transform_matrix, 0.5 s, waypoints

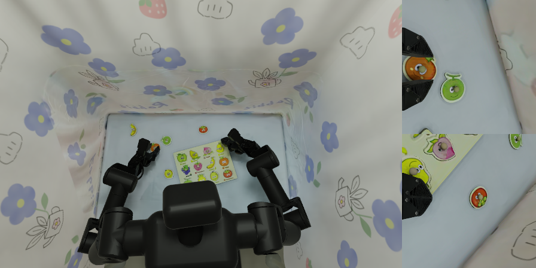R 427 -178 32, 41 50 -76, 79 -61 1, 0. L 402 201 33, 60 -26 -76, -41 -91 -1, 36. Camera 63 -28 1338, 30 -2 -96, -4 -100 1
right matrix: 0.461 0.788 0.407 0.427 0.606 -0.615 0.505 -0.178 0.648 0.014 -0.761 0.032; gripper: 0.000
left matrix: 0.686 -0.409 0.602 0.402 -0.315 -0.913 -0.260 0.201 0.655 -0.011 -0.755 0.033; gripper: 0.036

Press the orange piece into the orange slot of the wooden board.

right matrix: 0.463 0.788 0.405 0.427 0.606 -0.615 0.504 -0.179 0.647 0.012 -0.763 0.023
left matrix: 0.690 -0.408 0.599 0.403 -0.313 -0.913 -0.261 0.200 0.653 -0.008 -0.757 0.022; gripper: 0.002
